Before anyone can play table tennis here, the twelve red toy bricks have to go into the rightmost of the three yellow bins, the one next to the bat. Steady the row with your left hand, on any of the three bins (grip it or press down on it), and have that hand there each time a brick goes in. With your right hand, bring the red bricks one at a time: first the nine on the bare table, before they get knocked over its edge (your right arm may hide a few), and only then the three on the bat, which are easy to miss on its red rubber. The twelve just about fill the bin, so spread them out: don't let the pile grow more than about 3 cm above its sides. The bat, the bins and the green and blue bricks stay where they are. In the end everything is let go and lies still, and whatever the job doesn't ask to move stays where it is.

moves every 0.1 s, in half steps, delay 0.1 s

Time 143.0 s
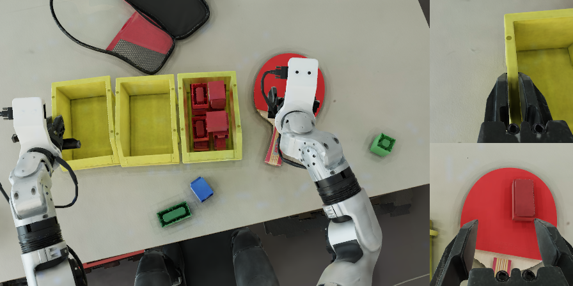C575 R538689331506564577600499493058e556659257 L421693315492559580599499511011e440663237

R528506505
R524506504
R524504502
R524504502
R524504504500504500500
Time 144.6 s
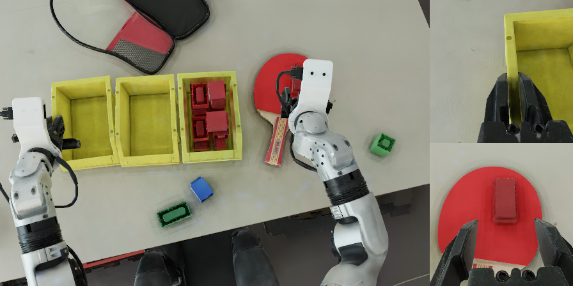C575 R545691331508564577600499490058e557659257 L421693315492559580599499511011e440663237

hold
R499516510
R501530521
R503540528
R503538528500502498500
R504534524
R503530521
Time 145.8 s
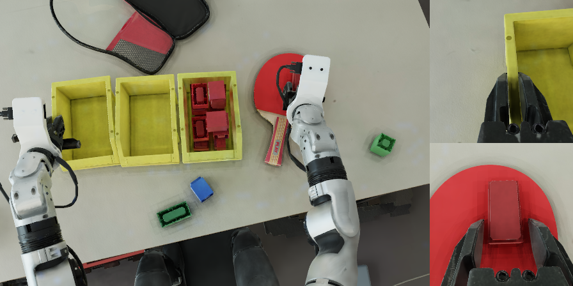C575 R547702339509564577599501487039e547658262 L421693315492559580599499511011e440663237

R491498502499496496469
R491498502499496496469
R491498502500496498469
R491466502
R489432501
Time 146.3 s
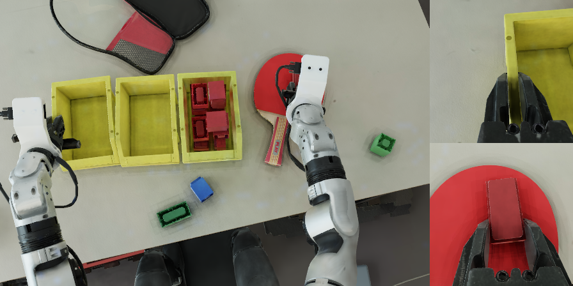C575 R546702339509563577599500488033e547658262 L421693315492559580599499511011e440663237

R471414501
R452416500498496501490
R432430501
R432446501
R442466500499498504490
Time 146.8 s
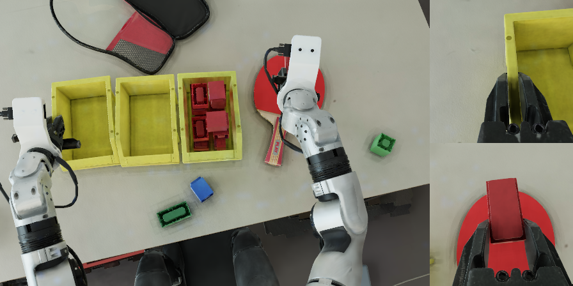C575 R538686340509563577599498490033e548653264 L421693315492559580599499511011e440663237

R436474498
R431476497500496502490
R429478496
R435478489
R428480482500496502490
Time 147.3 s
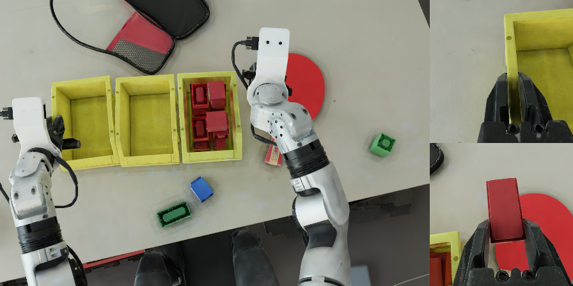C575 R525681340507563577600498492033e542652266 L421693315492559580599499511011e440663237

R432482483
R432480476
R431480470
R433482470501496504490
R441486466
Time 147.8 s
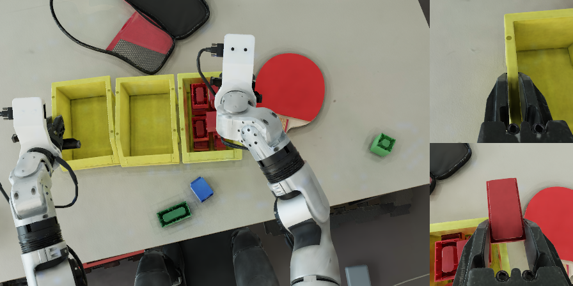C575 R510678335506563577600498494033e534654267 L421693315492559580599499511011e440663237

R445488465501496502490
R443492463
R463496474e477518492
R472504478
R480510482500498500490
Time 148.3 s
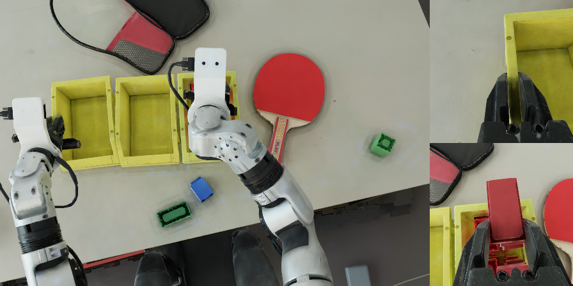C575 R499676328504563578600499496033e530656266 L421693315492559580599499511011e440663237

R483510485
R481508487
R483508487
R485508488
R485508488
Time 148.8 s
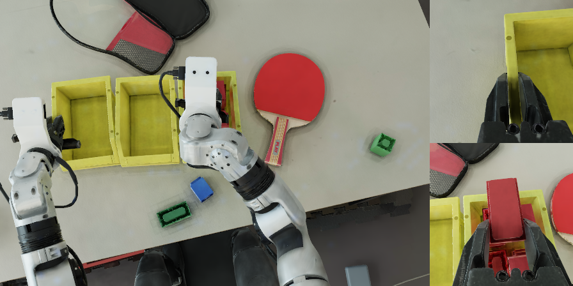C575 R495678325503563577600499497033e527659264 L421693315492559580599499511011e440663237

R485508488500498500490
R488508491
R491504494
R495502497
R497502497
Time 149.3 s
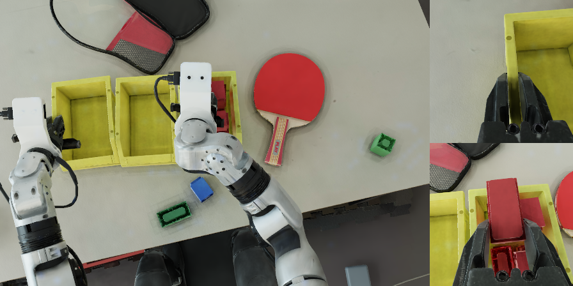C575 R494679324503563577600499497033e526660263 L421693315492559580599499511011e440663237

R497502497
R497502497
hold
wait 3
R496508501500496500490
R494514500500494500490
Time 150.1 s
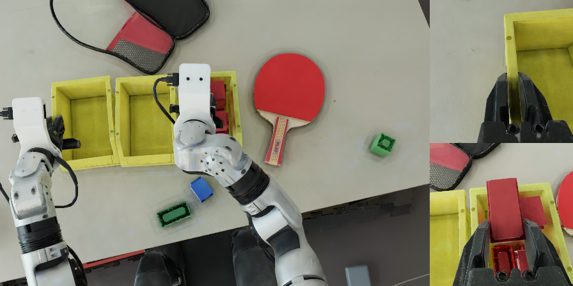C575 R493679323503563578600499498033e526661263 L421693315492559580599499511011e440663237

R493518502500492500490
R497516503
R500516502
R500516502500498500490
R500518500
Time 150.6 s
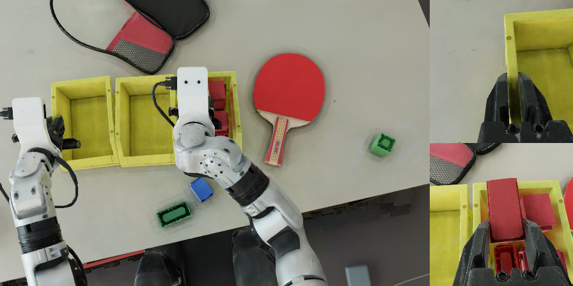C575 R492682324500563578600499501033e526662263 L421693315492559580599499511011e440663237

R500514502
R501508502500500500514
R501504502500500500508
R502502500500500500506
hold
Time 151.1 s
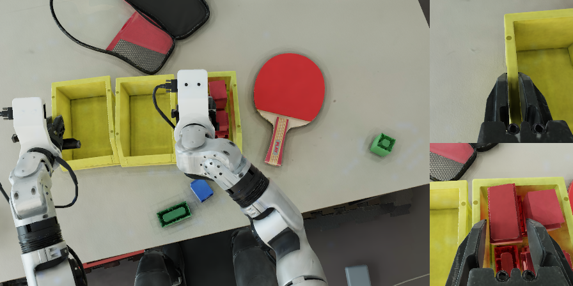C575 R492684324499563578600499502040e527662262 L421693315492559580599499511011e440663237

hold
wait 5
R500468500508500500500 L498500500500500500540
R500438502518500501500 L500500500500500500540
R498438500518500501500 L499496504502500500531
R504438499524498502500 L499490506504500501511
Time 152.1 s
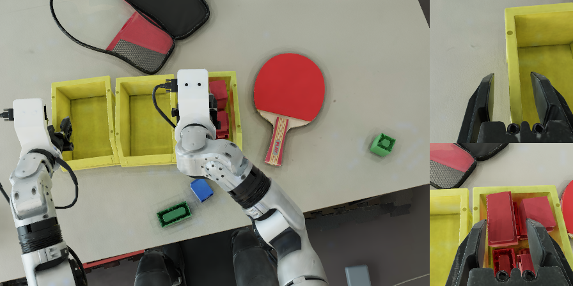C575 R492679324499558581600498502040e528662262 L421694314492561579599498511043e440663237

R511436499532498502500 L501490504
R540450496524498502500 L501474502502500500511
R560468493512498501500 L502462499502500500511
R568480491 L501462494500500498506
R567490488495496503540 L493448486
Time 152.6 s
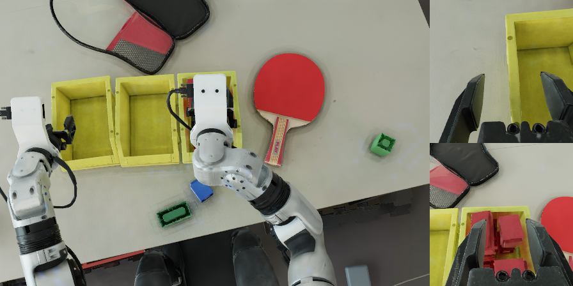C575 R501670323499545589600498502040e536664261 L421691314491560579599500511059e439663237

R571498489489496503540 L488438474
R571502489487496503531 L487432472
R567504488487496503512 L475450461
R567504488487496503500 L462462453
R564504492487496503500 L457468452
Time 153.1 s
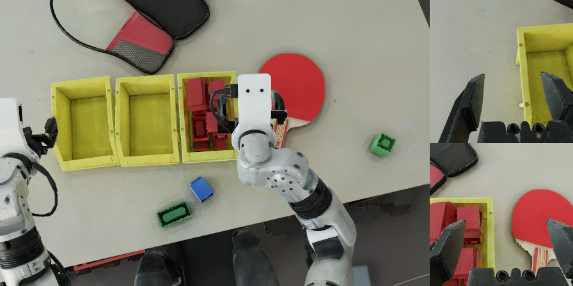C575 R517671321498551586600497504083e548663259 L416679308490560580599500512060e434660234

R547502494491498504500 L470480463
R539502493495498505500e520502487 L488490482
R536502495495500505500e516504486 L498496493
R538500495
R533498498
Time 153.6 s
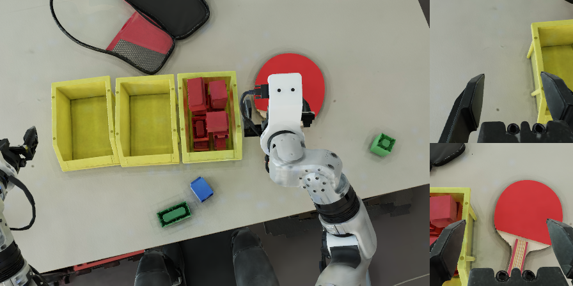C575 R527672320496556583600498506083e555662255 L411675303491559580599500512060e430659230

R528500497
R523500498
R521500497498498501500
R521500499
R521500499
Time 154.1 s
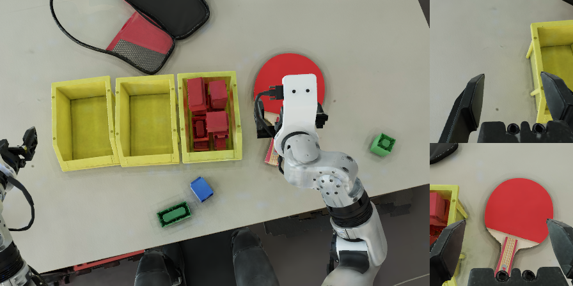C575 R531672319496557582600499506083e558662253 L411675302491559580599499512060e430659230

R519502499
R515500500
R513500499
R508500500
R508500500
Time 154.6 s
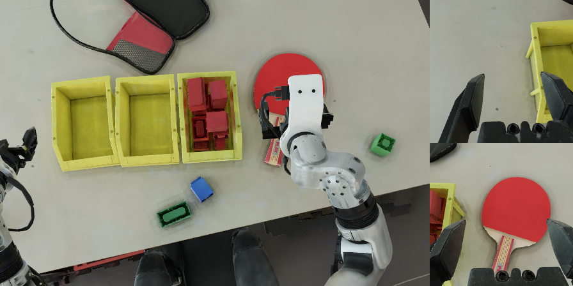C575 R533672319494557582600499507083e560661252 L411675302491559580599499512060e430659230

R508500500
R508498502
R506500501
R504500501
hold
hold
